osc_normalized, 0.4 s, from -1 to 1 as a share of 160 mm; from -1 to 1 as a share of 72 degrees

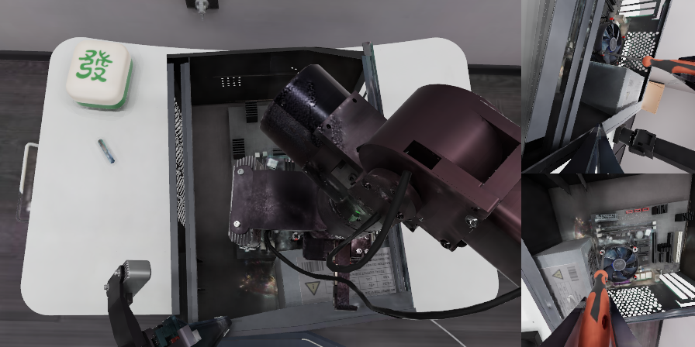R 237 -69 235, 3 8 -100, 100 -8 2, 22. L 131 43 180, 39 -74 -55, 28 -48 83, 0. Camera 158 5 706, 27 -2 -96, -1 -100 1

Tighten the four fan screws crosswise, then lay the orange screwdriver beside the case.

[-0.007, 0.016, -0.009, 0.000, 0.000, 0.000, 1.00, 0.000, 0.000, 0.000, 0.000, 0.000, 0.000, 1.00]
